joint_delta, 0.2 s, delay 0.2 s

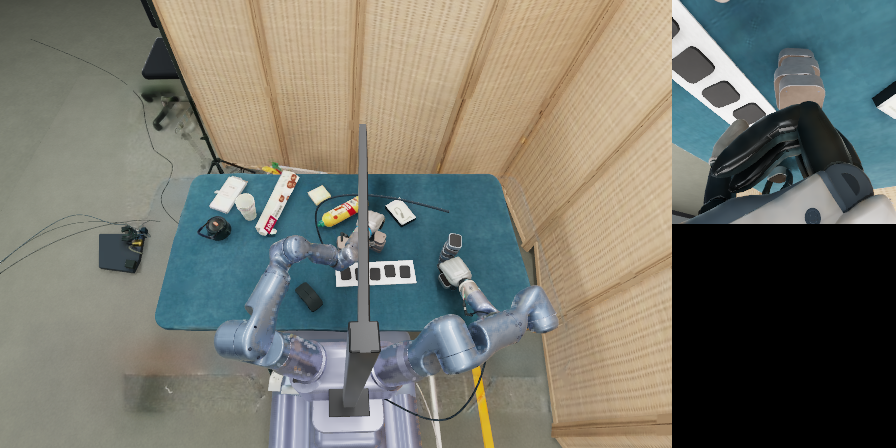R joints 20 -76 1 -77 -80 53 -18, 354 -370 34, -8 18 -98, 91 41 0, 57, tips -25 92 116, -40 139 132, -35 80 77, -48 80 63, -63 77 56. L joints -100 -108 -15 -55 -12 40 53, 493 -101 114, -18 -37 -91, 91 -42 -1, 68, tips 16 87 120, 33 144 134, 34 76 83, 44 79 65, 61 78 58. Camera -173 17 1266, 52 3 -85, 4 -100 -1

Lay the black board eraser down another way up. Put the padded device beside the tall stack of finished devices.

R494470500534498504511482t500499501 L500500500500500500500498t500499501i500500500
